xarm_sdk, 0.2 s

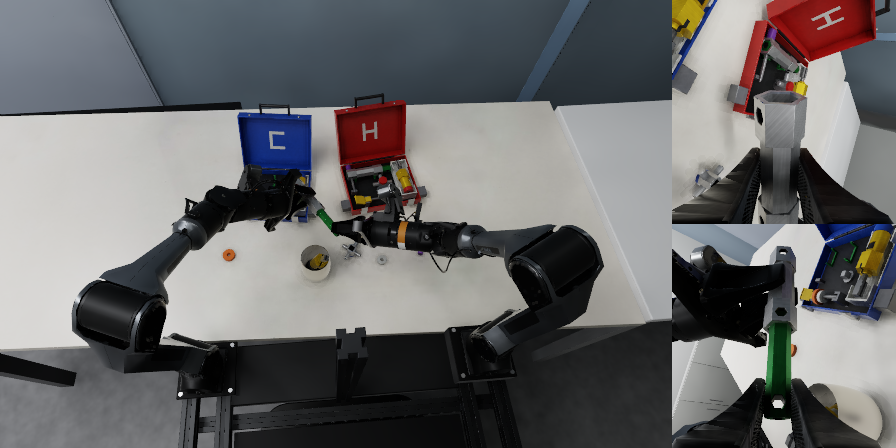R 238 -5 163, 31 89 -33, 27 -41 -87, 18. L 322 65 160, 46 -71 -53, 30 -44 85, 24. Camera -153 26 922, 47 -3 -88, -5 -100 0
right.set_servo_cartesian([237.6, -5.5, 163.1, -110.6, -21.8, -11.0])
right.set_gripper_position(152)
left.set_servo_cartesian([321.7, 65.0, 159.5, 122.1, 0.6, 33.5])
left.set_gripper_position(202)

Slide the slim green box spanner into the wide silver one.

right.set_servo_cartesian([251.2, 4.3, 163.4, -110.4, -21.3, -11.4])
right.set_gripper_position(25)
left.set_gripper_position(87)
